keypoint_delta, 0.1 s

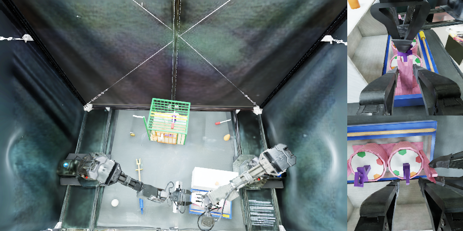R 179 1106 52, -2 100 0, -99 -2 14, 27. L 133 1132 56, 97 23 -11, -12 1 -99, 22. Camera 1234, 2 90 44, 100 -2 0

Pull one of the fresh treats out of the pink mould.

R500505500497500502506501501 L500500500503500522497500478
